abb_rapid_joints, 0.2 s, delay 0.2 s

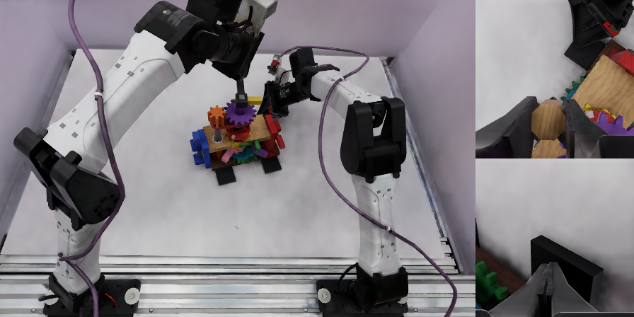R joints 12 145 117 -40 -43 9, 488 -81 24, 13 73 -67, 25 -68 -69, 0. L joints -36 124 135 -53 1 3, 449 -22 264, 60 -46 -66, -63 -78 -2, 19. Camera -2 3 704, 46 -3 -89, 0 -100 3
T_ROB_R: MoveAbsJ [11.6,144.5,117.3,-40.2,-43.1,9.4], vmax, fine, tool0;
T_ROB_R: g_MoveTo 0.0;
T_ROB_L: MoveAbsJ [-36.2,123.8,135.4,-52.9,1.4,2.9], vmax, fine, tool0;
T_ROB_L: g_MoveTo 18.5;

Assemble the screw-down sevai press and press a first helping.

T_ROB_R: MoveAbsJ [11.8,144.8,117.0,-41.1,-41.0,9.4], vmax, fine, tool0;
T_ROB_L: MoveAbsJ [-39.2,125.3,136.9,-52.2,-0.4,0.0], vmax, fine, tool0;
T_ROB_L: g_MoveTo 0.0;
